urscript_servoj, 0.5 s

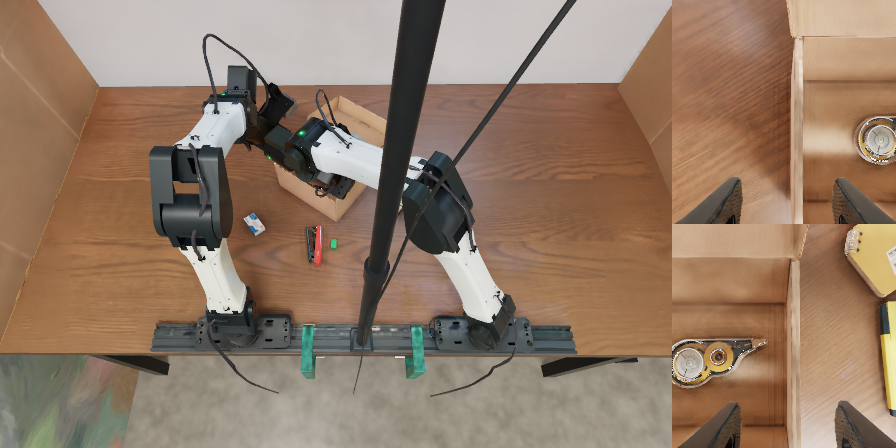R joints 55 128 114 -77 32 90, 321 43 141, 42 -33 -85, -59 -81 2, 43. L joints -3 105 78 -37 18 31, 433 194 143, 42 -31 -85, -59 -81 0, 43. Camera -182 41 890, 46 2 -89, 1 -100 -2
servoj([0.9635, 2.2343, 1.9884, -1.3494, 0.5532, 1.5676]) # right
rq_move(134) # right
servoj([-0.0547, 1.8354, 1.3650, -0.6517, 0.3185, 0.5391]) # left
rq_move(135) # left

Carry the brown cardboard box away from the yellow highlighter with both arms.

servoj([0.9252, 2.2287, 1.8736, -1.2328, 0.5447, 1.5427]) # right
servoj([-0.0916, 1.9050, 1.3354, -0.5486, 0.3032, 0.5051]) # left
rq_move(137) # left
